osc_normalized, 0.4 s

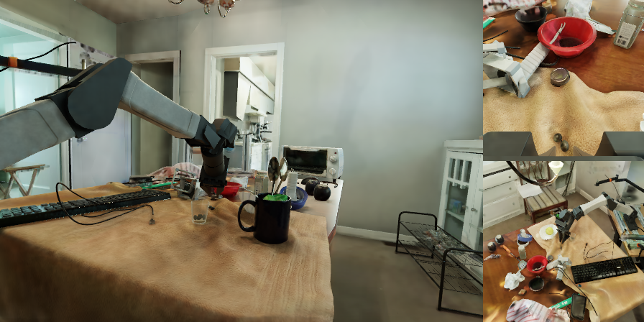R 607 210 61, 54 60 -60, 70 -71 -8, 21. Camera 177 -388 235, 67 74 -9, 74 -67 5

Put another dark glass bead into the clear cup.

[0.010, 0.006, -0.045, 0.001, 0.010, 0.004, 0.42]
